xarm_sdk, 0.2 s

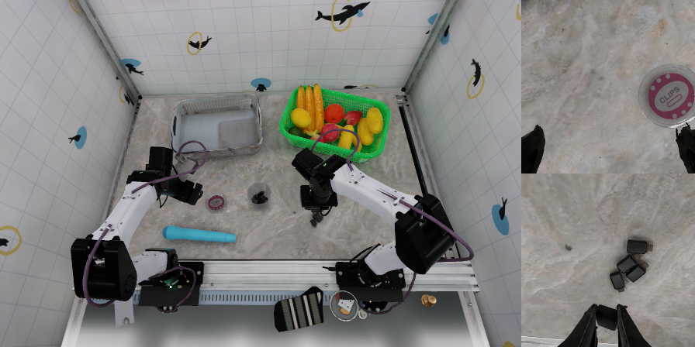R 192 -142 98, 5 6 -100, 4 -100 -6, 14. L 255 264 98, 37 -17 -91, -41 -91 0, 92. Camera -176 -29 971, 48 5 -87, 2 -100 -5
right.set_servo_cartesian([191.7, -142.3, 97.6, -176.8, -2.8, 2.0])
right.set_gripper_position(129)
left.set_servo_cartesian([255.5, 264.0, 98.4, 179.8, -23.8, -23.8])
left.set_gripper_position(847)

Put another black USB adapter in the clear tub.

right.set_servo_cartesian([203.3, -87.5, 117.6, -180.0, 0.6, -4.8])
right.set_gripper_position(0)
left.set_servo_cartesian([255.5, 264.0, 98.5, 179.8, -23.8, -23.8])
left.set_gripper_position(850)
